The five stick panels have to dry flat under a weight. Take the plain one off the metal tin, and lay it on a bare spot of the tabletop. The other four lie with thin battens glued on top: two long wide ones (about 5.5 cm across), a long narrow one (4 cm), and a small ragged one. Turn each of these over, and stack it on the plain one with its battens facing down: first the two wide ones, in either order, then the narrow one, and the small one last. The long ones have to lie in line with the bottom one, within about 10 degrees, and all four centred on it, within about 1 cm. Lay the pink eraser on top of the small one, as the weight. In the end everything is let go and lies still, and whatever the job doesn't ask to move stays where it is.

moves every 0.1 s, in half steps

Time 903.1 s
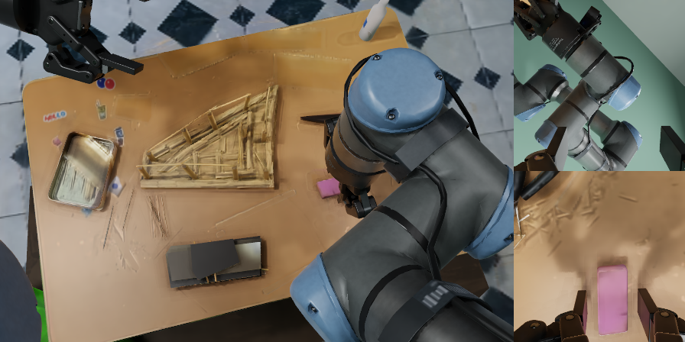C573 R534678295500600500527500404042 L477612316593500464525429566070

R502506500500500500470
R502502500500500500470
R502502500500500500485
R502502500500500500492
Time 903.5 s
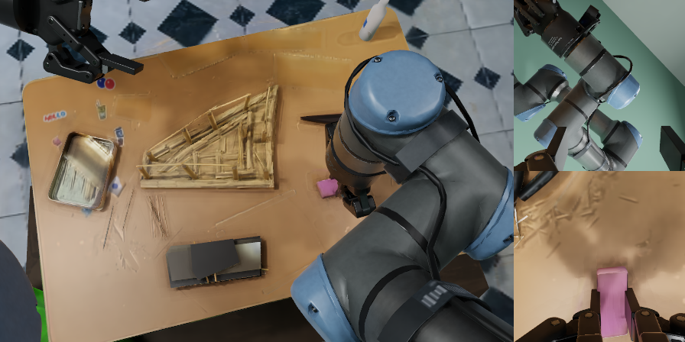C573 R534679295500600500527500404020 L477612316593500464525429566070

R502500500500500500492
R500490500500500500492
R500480500
R485454490
R470434484500502500490
R430432460500506500490
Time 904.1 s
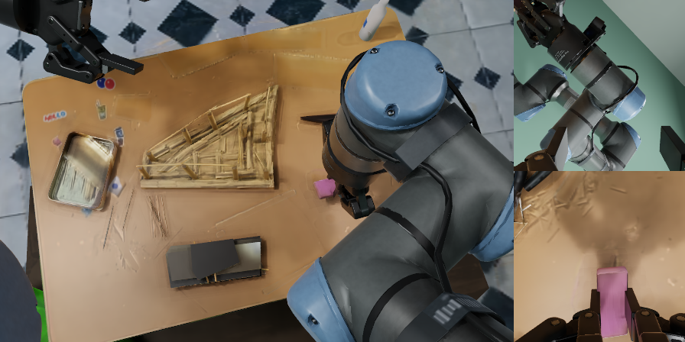C573 R531671292500600499526499404021 L477612316593500464525429566070

R402444442500510500490
R376462425502512500490
R372470425502514500490
R370480422500512500490
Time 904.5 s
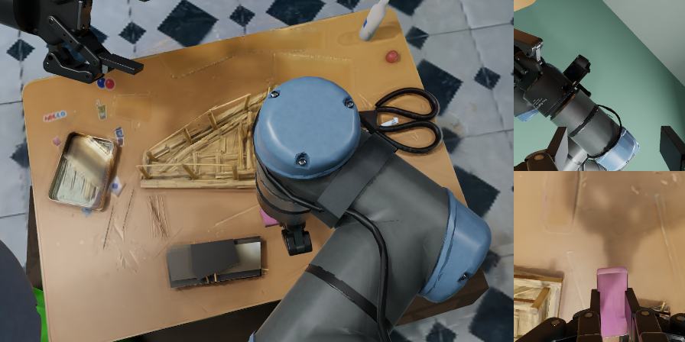C573 R510664280501600500519500402020 L477612316593500464525429566070

R370484422500512502490
R387508433500510502490
R406528443500508500490
R445542469
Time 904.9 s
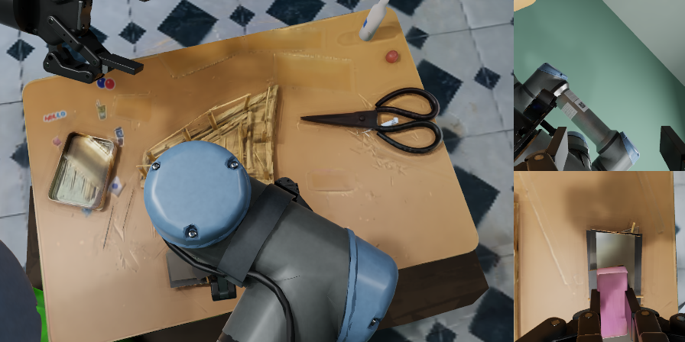C573 R491667268500600500513500401020 L477612316593500464525429566070

R472540485
R494530499
R498522498
R498510500
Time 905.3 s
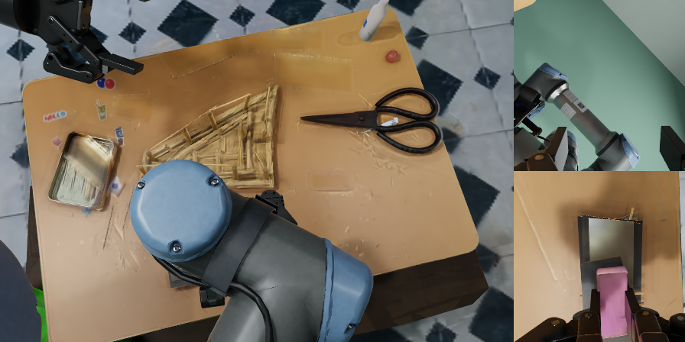C573 R489672267500600500513500401020 L477612316593500464525429566070

R498506498
R498500500500500500514
R498498500500500500514
R500486500500500500514
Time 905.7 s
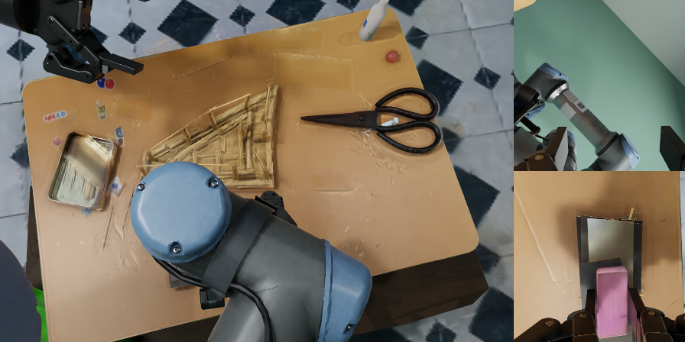C573 R489672267501600500513499401031 L477612316593500464525429566070

R500472500500500500507
R498434500
R498406502
R498386502
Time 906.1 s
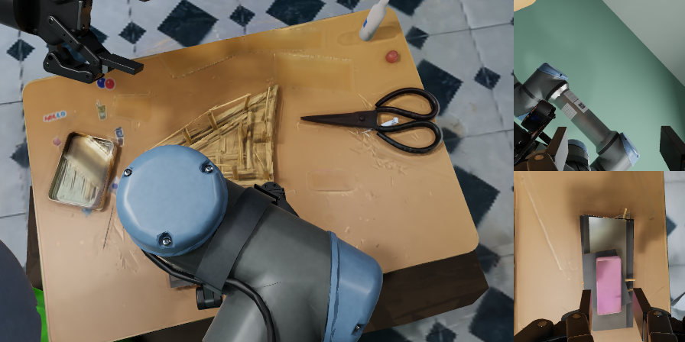C573 R489660267501600499513499401034 L477612316593500464525429566070

R498386500
R498412500
R498438500
R498474500
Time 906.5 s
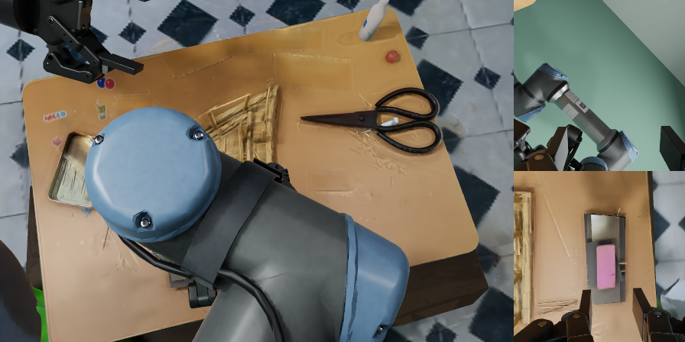C573 R489646267501600499513499401034 L477612316593500464525429566070

R498486500
R498496500
R498496500
hold
hold
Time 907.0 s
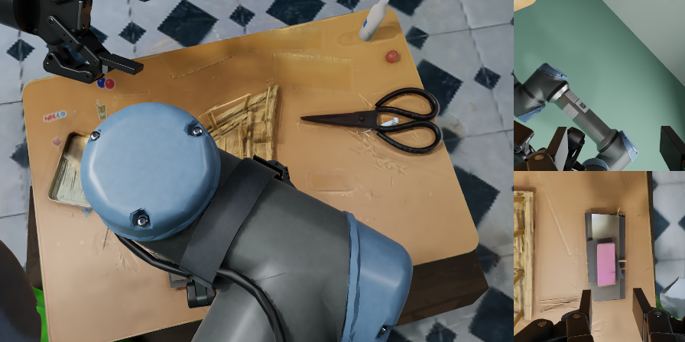C573 R489645267501600500513500401034 L477612316593500464525429566070

hold
hold
hold
hold
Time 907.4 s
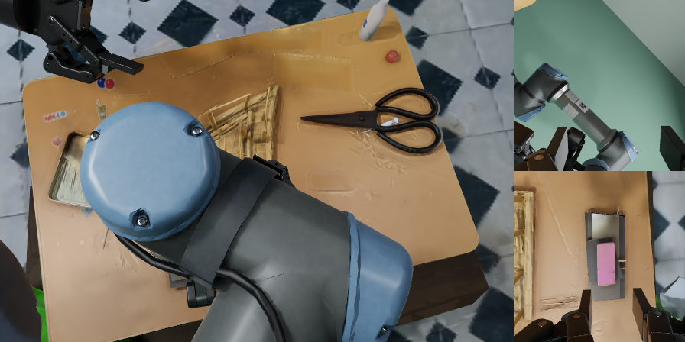C573 R489645267501600500513500401034 L477612316593500464525429566070

hold
hold
hold
hold
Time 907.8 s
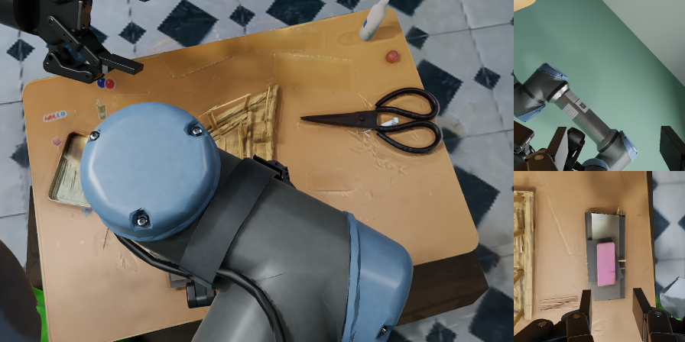C573 R489645267501600500513500401034 L477612316593500464525429566070

hold
hold
hold
hold
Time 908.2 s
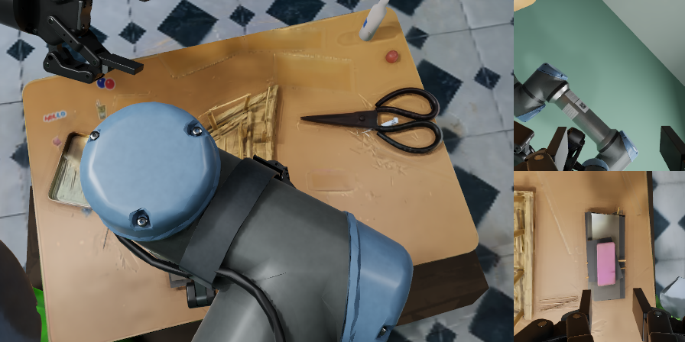C573 R489645267501600500513500401034 L477612316593500464525429566070

done
